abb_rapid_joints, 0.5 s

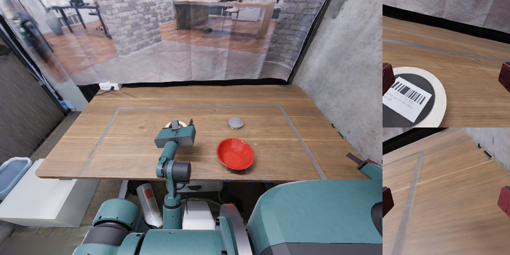R joints 74 -97 73 142 -21 -47 -155, 325 -410 88, 94 2 -35, -9 -95 -31, 86. L joints -87 -112 122 -143 28 59 -8, 493 306 122, 96 -15 -24, -9 -96 26, 86. Camera 0 247 624, 68 2 -73, 1 -100 -2
T_ROB_R: MoveAbsJ [74.3,-96.7,72.8,141.6,-20.7,-46.7,-155.4], vmax, fine, tool0;
T_ROB_R: g_MoveTo 86.0;
T_ROB_L: MoveAbsJ [-86.9,-111.6,122.2,-142.9,27.8,58.9,-7.8], vmax, fine, tool0;
T_ROB_L: g_MoveTo 86.0;

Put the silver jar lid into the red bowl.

T_ROB_R: MoveAbsJ [74.5,-96.4,73.0,141.8,-20.5,-46.9,-155.4], vmax, fine, tool0;
T_ROB_L: MoveAbsJ [-89.3,-112.2,122.0,-139.1,26.4,59.4,-8.0], vmax, fine, tool0;
